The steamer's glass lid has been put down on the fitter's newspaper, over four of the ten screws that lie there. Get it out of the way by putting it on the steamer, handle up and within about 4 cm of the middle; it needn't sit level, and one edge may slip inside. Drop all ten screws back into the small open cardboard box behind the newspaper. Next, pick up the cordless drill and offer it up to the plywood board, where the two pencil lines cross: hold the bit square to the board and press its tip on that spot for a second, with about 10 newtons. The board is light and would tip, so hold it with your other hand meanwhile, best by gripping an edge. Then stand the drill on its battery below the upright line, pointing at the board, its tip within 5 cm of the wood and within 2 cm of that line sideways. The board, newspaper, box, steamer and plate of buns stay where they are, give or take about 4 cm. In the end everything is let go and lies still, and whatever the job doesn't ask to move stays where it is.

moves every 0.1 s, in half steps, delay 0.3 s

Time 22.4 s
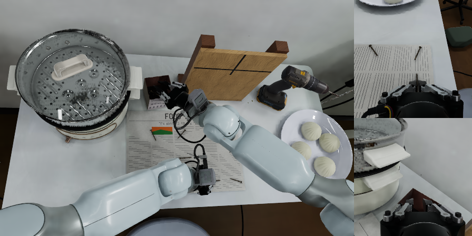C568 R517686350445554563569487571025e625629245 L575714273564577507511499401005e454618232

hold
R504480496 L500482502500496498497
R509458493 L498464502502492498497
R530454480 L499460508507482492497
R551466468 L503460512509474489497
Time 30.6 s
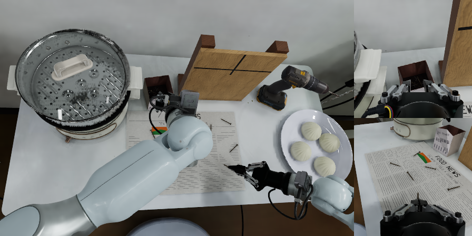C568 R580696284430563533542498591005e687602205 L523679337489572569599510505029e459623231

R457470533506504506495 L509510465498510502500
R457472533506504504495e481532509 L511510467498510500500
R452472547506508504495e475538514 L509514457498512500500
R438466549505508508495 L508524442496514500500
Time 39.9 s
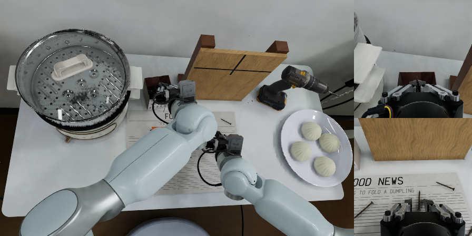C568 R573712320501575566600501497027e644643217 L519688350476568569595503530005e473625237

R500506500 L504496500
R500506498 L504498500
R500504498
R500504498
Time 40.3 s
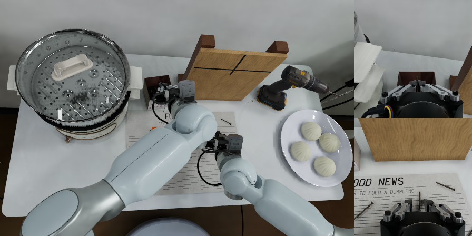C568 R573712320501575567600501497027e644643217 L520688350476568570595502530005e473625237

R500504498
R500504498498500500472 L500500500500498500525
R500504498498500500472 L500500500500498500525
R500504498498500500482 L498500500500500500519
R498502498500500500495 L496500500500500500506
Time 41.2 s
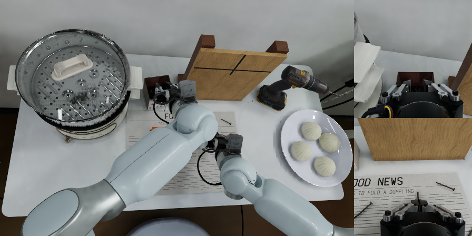C568 R573712320501575566600500497005e644643217 L520688350476568570595502531028e473625237

R498458498502492504495 L498466494506496500500
R496432506507480511495 L496466470508494501500
R495420512511472515495 L496474446510492499500
R496420522511474511495 L497496438506494498500
R486424525509476509495 L502510442502498498500
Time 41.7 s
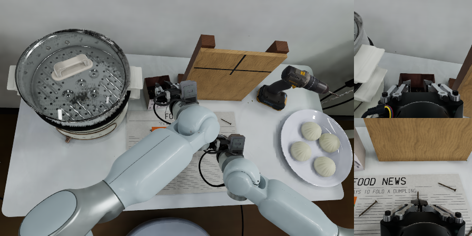C568 R571708319495575566600504503005e647641217 L520684349474566571594501533029e472625236

R476428526507478509495 L500512452502498500500
R472436532508482507495e519464536 L499516456e492524469
R461440535510484505495e507466545 L499518456500498500500e492526467
R453440537510484503495 L497522454
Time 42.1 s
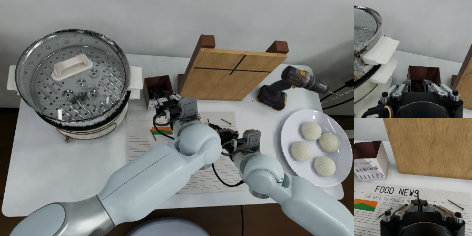C568 R566696321476571566597512523005e656634219 L518682338472563572593499537029e467629231

R472460526506490502495 L498512472
R466464529506492502495 L498516474498500498500
R453466533506490500495e481478545 L497522466
R439456539508488503495e474474556 L497528458
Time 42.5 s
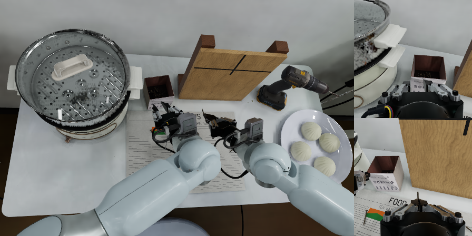C568 R559686326466567566593514534005e657629225 L518686330471563572592498539029e466633226

R460466529506492500495 L500520472498500500500e500518476
R460472531506492500495 L502522476496500500500e504520476
R445476534506490500495 L502528472496500498500
R435470541508490499495e458478551 L505536464494500498500
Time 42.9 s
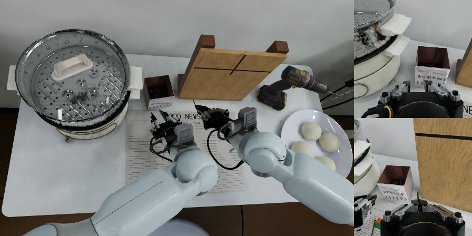C568 R550681331460565565590514541005e654626233 L517690324471564571592498539029e464634222

R454476527506494500495e475474540 L500522478
R454480529508492499495 L499524482496502500500
R447488538508492497495 L502534480494502498500
R433486541510490499495 L502546474490502497500e504518474
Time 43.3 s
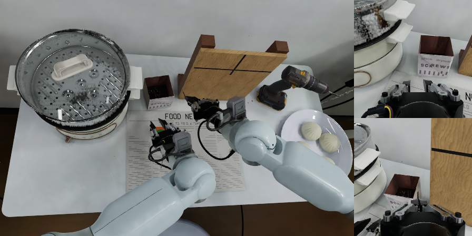C568 R540678337457563564588512547005e647624240 L517695318472566569592498539029e464637218

R452486526508494501495 L499530482494502500500e506516478
R458502525508494497495e464484529 L501530490494500498500
R456514529510492495495e458482531 L504534494492502497500
R454512531510492495495 L502536494492502497500
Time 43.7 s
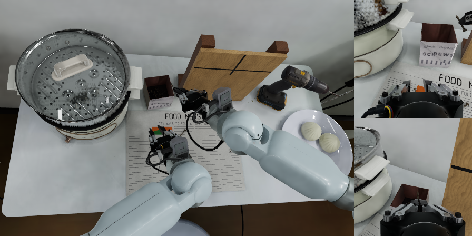C568 R530677343454561564585509552005e640621246 L517702314473570567592499538029e463639215

R460508525508494497495 L502530494494502498500
R471502516506496498495 L502520496
R481506509506496498495 L502514498496500500500
R489512507506496498495 L504514500
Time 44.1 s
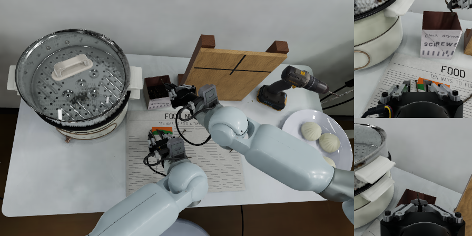C568 R523680348453559565583504556005e633619250 L517708313475573564593499537029e464640213

R494514506 L504512502e509510491
R494512506504498498495 L502512502e509510489
R492510503 L502512498
R494510504504498498495 L502510498
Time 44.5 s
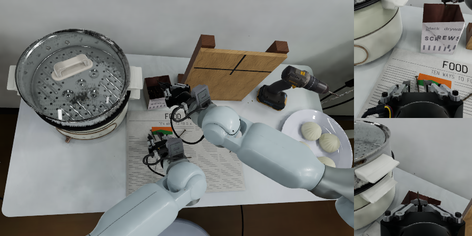C568 R520683350452558566581501558005e629620251 L517711312476575562593499537029e464641213

R494510504 L504510500
R494508502504498498495 L504510500
R496502502 L504508500
R496498500 L502506498
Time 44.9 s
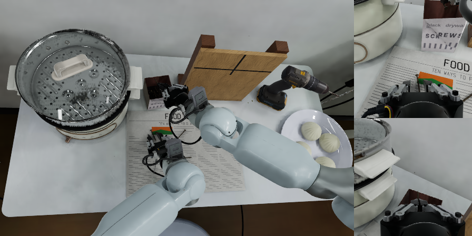C568 R519686350452557567581499559005e627620252 L517713312476575562593499537029e465642212

R498496502 L502506496
R498494502 L502506496
R498494502 L502506496
R498494502 L502506496
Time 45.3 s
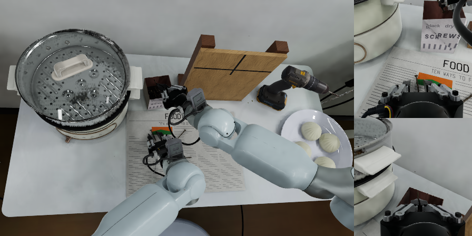C568 R518687350452556567580497560005e626621252 L517713313476574562593499537029e466642212

R498494502 L502506496
R498496500 L502506496
L502506496
L502506496
L502506496
L502506496
R500498502500500500524 L502506496498502500471
R500500502500500500524 L502506496498502500471
R500500500500500500519 L502506496498502500482
R500500500500500500505 L500504498
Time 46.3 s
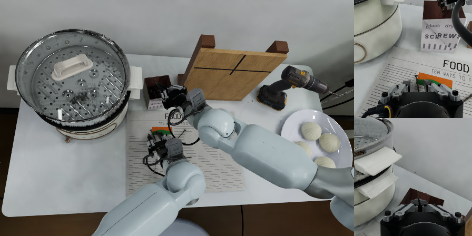C568 R518687350452556567580497560007e626621252 L517713313476574562593499537024e466642212

hold
hold
hold
R506472496500502498500 L500484498
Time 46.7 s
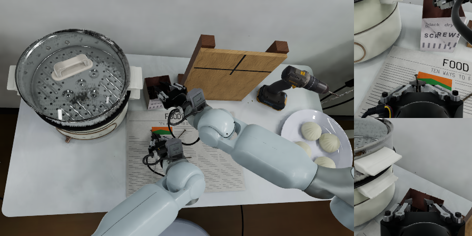C568 R518687350452556567580497560027e626621252 L518714313476575562593499537005e466642212

R510446495502504496500 L500466498
R531446484 L502450506
R554466474500498496500 L501440514506500498496
R575484470498500494500 L501438516506500500496
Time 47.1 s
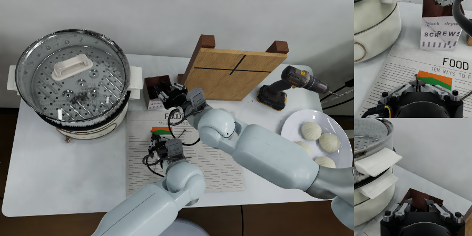C568 R519684350453557568581496559027e628620251 L518713311476575561593500536005e465642212

R552488482 L499460510e500502496
R550502482500498498500 L503460518e506504498
R560514474498496496500 L505458516502500498496
R578522472496496494500 L506448523
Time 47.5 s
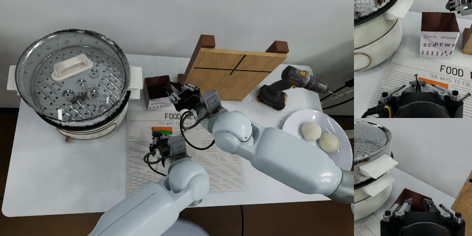C568 R527676345454557568580494559027e638617250 L518704312476574562593500536005e464641213

R556518480 L504460520
R556520482496498496500 L504462526504502500496
R560524476496496498500 L506460531
R576530476496496496500 L505452537504500500496e517500515
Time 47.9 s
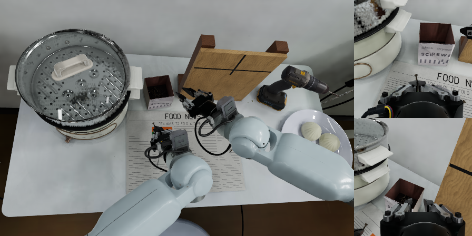C568 R538677341453558567579493561027e648615246 L518697315476574563593499536005e465641214

R559524484496496496500 L504464528e516504507
R555524486496496496500 L502472530
R561528485496494498500 L501474536502500502496
R575532484494494496500 L503462546
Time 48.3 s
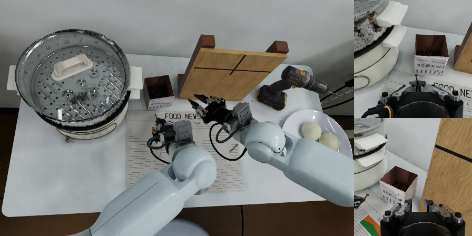C568 R548681337452561564577493564027e657612242 L519691320477573564594499535005e466640217

R559526488496498496500 L502472532
R557528492496496496500 L499476536502500500496
R561534487494490496500 L501478542
R581542490492492493500 L502472552502502500496
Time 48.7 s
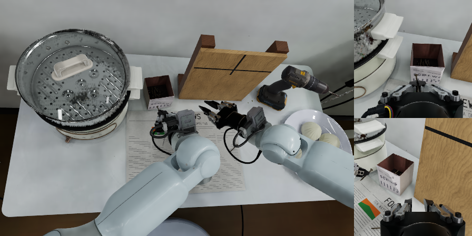C568 R559685334451563560574494567027e663609238 L520687326476573564594500535005e469639220

R560526499496498496500 L501478536
R554528498496494496500 L501482536
R555538492492488495500 L505486544502502502496
R576548498491490491500 L502482554
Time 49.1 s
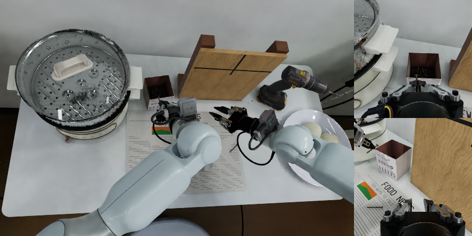C568 R569691332448566555569495572027e668606235 L520684333477573564594500534005e471636225

R556530502494494494500 L497484538
R542532503494490494500 L499494534500500502496
R534540499492484493500 L501502538498502502496
R538542503492486493500 L499502538e509470535
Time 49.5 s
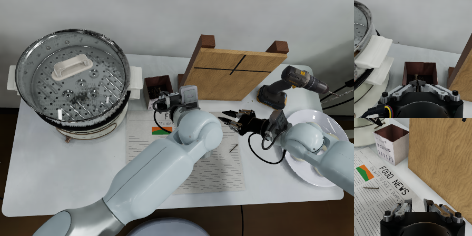C568 R579698331446570547563496577027e670604234 L520683340477573565594501533005e474634229

R528532504492490495500 L498500532500500502496e504470532
R520522504494494496500 L496494526
R508520503498496498500 L499500518500500502496
R502520500498496498500e488516503 L503506510
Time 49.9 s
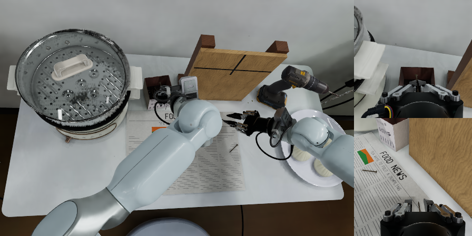C568 R586705330445574538555499583027e669604236 L521684346477574564595502532005e476631233

R502522496 L503506508500502502496
R500520498498498500500 L501504508e497484514
R500520498498496500500 L501502508e497480516
R502520498 L497498510500500502496
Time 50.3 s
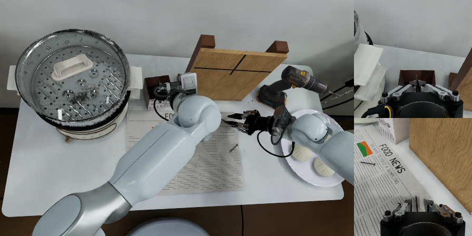C568 R588708331445576535553499585027e666605238 L520686349476574563595504532005e477629236

R502520496496498498500 L495502510
R500514494 L499498508
R500508498 L504494506
R502506496 L504492504
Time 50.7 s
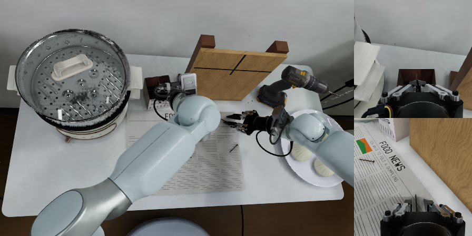C568 R588711331444576533551500586027e665607238 L520688349476574562595505532005e477627237

R502506496 L504490504
R502506496 L504490504
R502506496 L504490504
R502506496 L502494504
R502506496 L502496502
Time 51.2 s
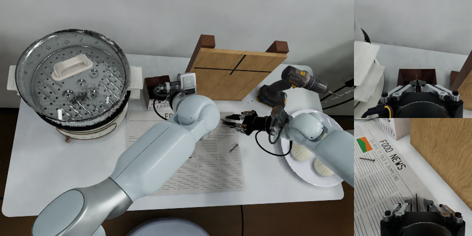C568 R587712331444576533551500586027e664607239 L520689350475574562595505532005e477627238

R502504496
R502504496
R502504496
R502504496
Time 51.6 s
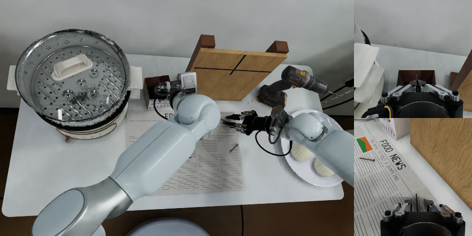C568 R587712331444576533551500586027e664607239 L520688350476574563595505532005e477627238

R502504496500500498472 L500500500500500502525
R502504496500500498472 L500500500500500502525
R500504494500500500482 L500500500500500500519
R500502498500500500495 L496502500500500500506
R500502498500500500495
R500502498500500500495
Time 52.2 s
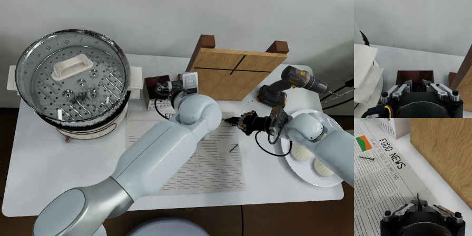C568 R588712331445577533551499586005e664607239 L521688350476574563595505531025e478627238

hold
R500484500 L500478498500508500500
R500468500500502502495 L502456496500514502500
R487448507506510506495 L513448487502524502500
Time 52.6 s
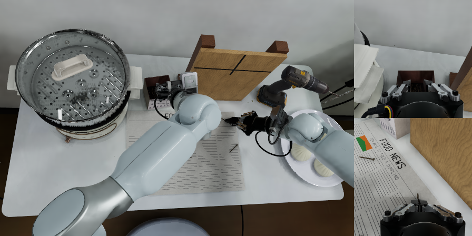C568 R588712331445577533551499586005e664607239 L520688350475574563595505531029e477626238

R475432516513520511495 L528450474502534502500
R455434513511518513495 L533472456502538500500e429470485
R447442508509516511495 L540486449502538500500e431466485
R463458511508508507495 L525496466502524502500
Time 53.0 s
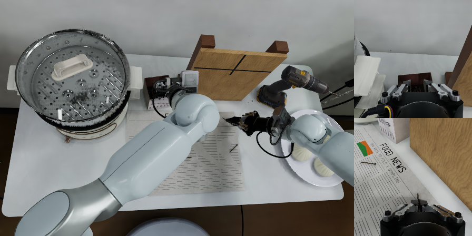C568 R586707330445575537555499583005e667605237 L522681348483574565598507518029e470624237

R457464507506506506495 L529504462500522500500
R453460516508512505495 L536510449500530500500
R451462510506506506495 L523512456500524500500e460470493
R447462508506504506495e488520501 L524518452500522500500e462466495
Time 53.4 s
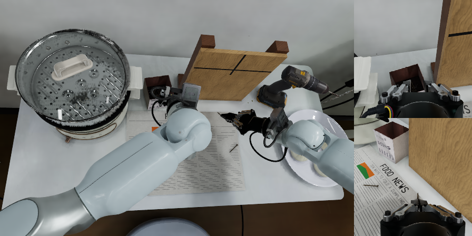C568 R579699331445570546563498578005e669606234 L528678340498573568600507496029e459619234

R451462516506508504495e484522503 L528516448502528502500
R447464512506506506495 L526518452500524500500
R445464514506506506495 L524522450498524500500
R443464516506508504495 L526526444498530500500e469474490
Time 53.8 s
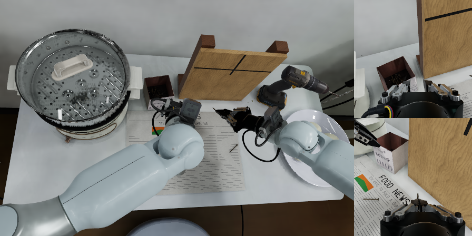C568 R571693333447568551567497574005e668608234 L534681331510573568597507478029e451615231

R445466512506506504495 L520526449498524500500e474472496
R441466514506504504495 L517524455500524500500
R441464518506506504495 L526526448500530498500
R447466516506504504495 L513524457498522500500
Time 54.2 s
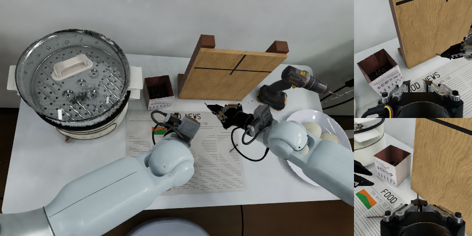C568 R562688335449565556571496570005e664611236 L539686320523573564592506460029e446612228

R443466516506506504495 L513526459498524500500
R438466523506508504495 L522528452500532498500e484476499
R445470514504504504495 L507526464498520500500e490478503
R446472518504504504495 L504526468498522502500
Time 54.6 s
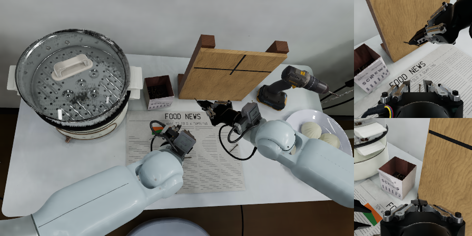C568 R553684337450563560574495567005e659614239 L543691311535573558583505444029e442608226

R442468528506508502495e454502531 L515528463500530500500
R450472520506506504495e464496527 L502526472498520500500
R444474520506504502495 L502526476498520500500
R444478530506508500495 L508528475498530500500
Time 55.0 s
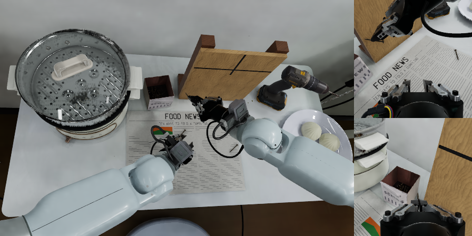C568 R543681339452561563577494564005e652617242 L547696303547573550570504428029e440605226

R446476522504504502495 L499524482498520502500
R444484524504506502495 L499522490500520500500
R449490538506510500495 L509526481498530498500
R448488524504504502495 L499526488498520502500
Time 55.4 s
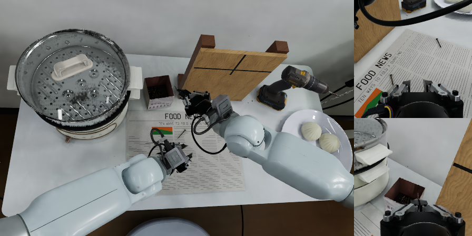C568 R533679342454559567579493560005e643618247 L548702296555574539556502417029e439603227

R460498523504504502495 L498518498500516502500
R476510528504506500495e461494517 L504516494498520500500
R476514522504506498495e463494517 L500520500498518500500
R479508518 L500516502500514500500
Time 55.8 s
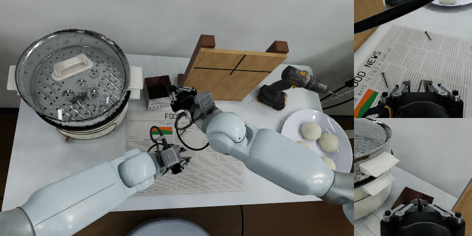C568 R524679346457558569582492557005e633620250 L549706293561574529542501409029e441602229

R483500515 L500510502500508502500
R491500511 L502510502500506500500
R497502512 L504512502
R497506510502502500495 L500516500500504500500
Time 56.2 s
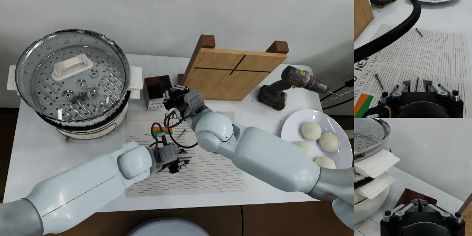C568 R521683349460558571583490555005e627620252 L549709292564574521531500405029e443602232

R497508508 L502518496
R496508506 L502518498498504502500
R497508508500502500495 L502518496498506500500
R499502508 L502510498e504514496
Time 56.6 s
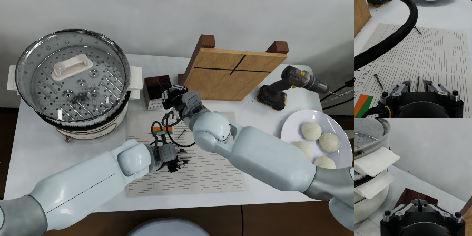C568 R520685350460557572583490554005e625621252 L549711293564574519528500404029e444603233

R498494506 L500508498e500512494
R500492506 L500506496
R500492506 L498504498
R500492506 L498504498
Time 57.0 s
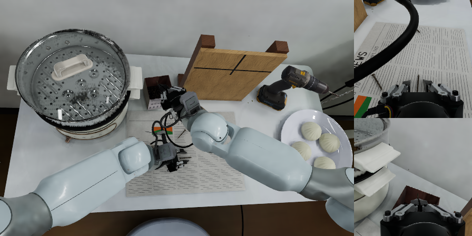C568 R520687350461558572583489554005e624621252 L550713293565574517525499403029e446604233

R500492506 L498504498
R500494504 L498504498
R500494504 L498504498
R500494504 L498504498
R500496504 L498504498
L498504498
L498504498
L498504498
